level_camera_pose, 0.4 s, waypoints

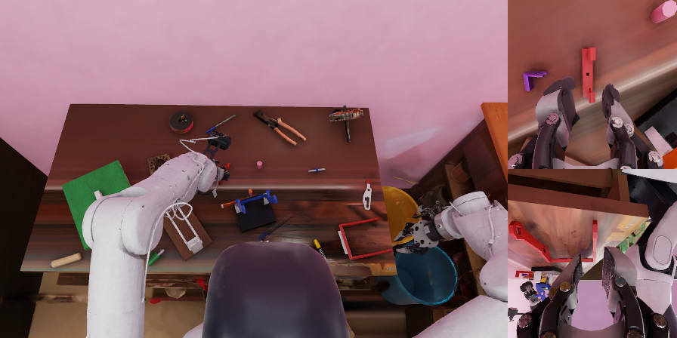R 458 1048 265, -49 87 -10, 21 1 -98, 23. L -98 1044 511, 20 87 45, 92 0 -40, 29. Camera 1111, 1 90 45, 100 -1 0
R614762316451587490521501402023 L476761378520587545592500460029

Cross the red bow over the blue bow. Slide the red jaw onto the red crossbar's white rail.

R608774314452587491520501402024 L478773384521587546591500458030
